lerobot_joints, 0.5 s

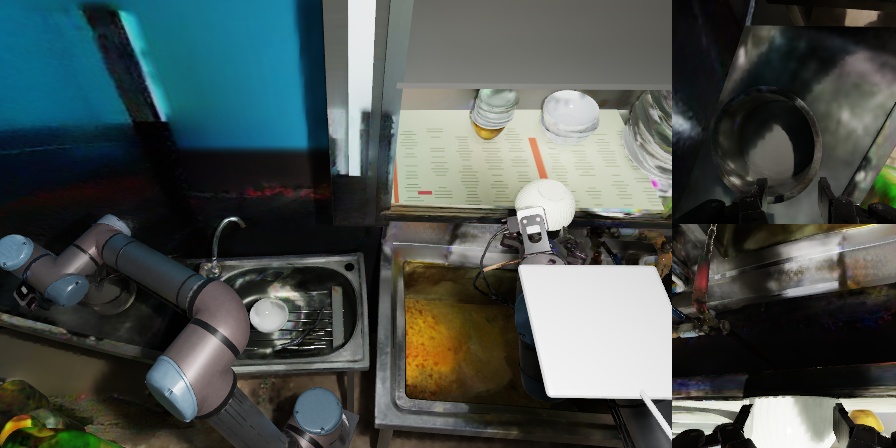R joints 129 -112 91 -127 -125 20, 355 -37 569, 91 0 -42, 0 100 -1, 67. L joints 170 -66 70 -105 -102 -45, 47 1024 187, 23 16 -96, -79 -55 -28, 44. Camera -303 106 1340, 55 24 -80, 37 -93 -2
{"right_j1.pos": 129.2, "right_j2.pos": -112.1, "right_j3.pos": 90.9, "right_j4.pos": -127.1, "right_j5.pos": -125.0, "right_j6.pos": 19.8, "right_grip.pos": 77, "left_j1.pos": 169.8, "left_j2.pos": -65.7, "left_j3.pos": 69.6, "left_j4.pos": -105.1, "left_j5.pos": -101.7, "left_j6.pos": -45.4, "left_grip.pos": 50}

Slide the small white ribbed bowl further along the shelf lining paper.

{"right_j1.pos": 116.2, "right_j2.pos": -109.9, "right_j3.pos": 90.2, "right_j4.pos": -132.4, "right_j5.pos": -113.6, "right_j6.pos": 12.5, "right_grip.pos": 77, "left_j1.pos": 169.8, "left_j2.pos": -65.7, "left_j3.pos": 69.6, "left_j4.pos": -105.1, "left_j5.pos": -101.7, "left_j6.pos": -45.4, "left_grip.pos": 50}
